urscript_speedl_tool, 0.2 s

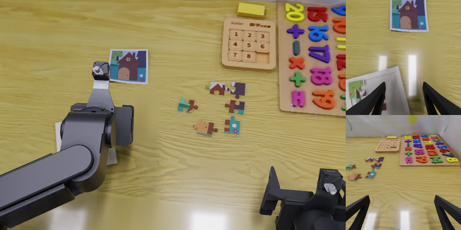R 218 682 262, 6 36 93, 100 3 -8, 99. L -118 714 388, 5 82 57, 100 -2 -6, 56. Camera 760, 0 87 49, 100 0 0

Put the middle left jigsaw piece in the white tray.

speedl(in_tool([0.000, 0.000, 0.000, 0.00, 0.00, 0.00]), a=5) # right
rq_move(1) # right
speedl(in_tool([0.036, 0.120, 0.032, -0.11, 0.00, 0.20]), a=5) # left
rq_move(108) # left
